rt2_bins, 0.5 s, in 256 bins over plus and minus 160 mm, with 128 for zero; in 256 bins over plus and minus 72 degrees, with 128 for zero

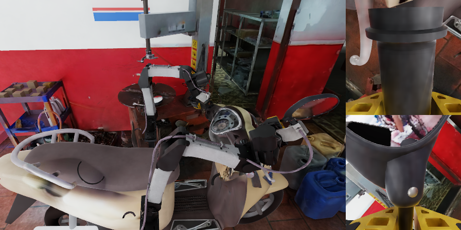R 497 -229 415, 57 80 19, 62 -27 -74, 10. L 330 242 226, 43 0 -90, -78 -49 -38, 32. Camera 57 -787 817, 8 84 -53, 100 -9 0

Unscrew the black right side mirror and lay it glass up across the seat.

0 130 127 152 128 128 128 255 131 129 130 128 128 127 255
